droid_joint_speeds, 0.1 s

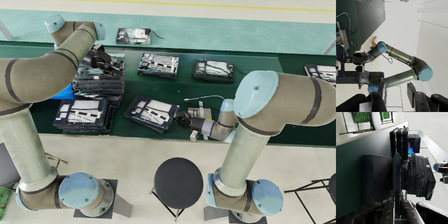R joints 83 -69 132 -27 20 -124, 389 6 73, 40 89 -20, 8 18 98, 8. L joints 93 -60 77 -19 -153 -90, 473 251 311, -40 -91 0, 0 0 100, 41. Camera -110 32 927, 52 0 -85, 3 -100 2

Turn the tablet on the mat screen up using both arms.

[-0.04, -0.55, 0.00, 0.31, -0.10, 0.24, 1.00, 0.00, 0.00, 0.00, 0.00, 0.00, 0.00, 0.52]
